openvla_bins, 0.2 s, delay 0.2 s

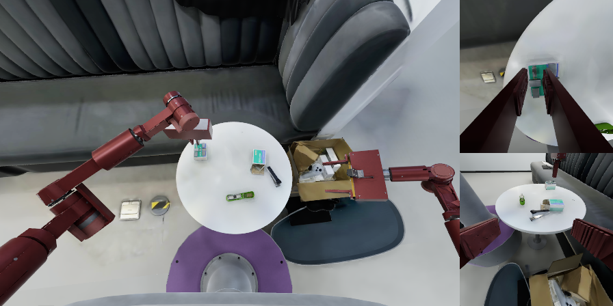R 352 87 715, -88 10 47, 8 -93 36, 92. L -142 -47 821, 4 32 95, 100 3 -5, 17. Base. Head 0 69. Camera 824, 0 -36 -93

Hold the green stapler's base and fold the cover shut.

128 128 128 128 128 128 255 142 151 118 152 159 156 76 128 128 128 128 128
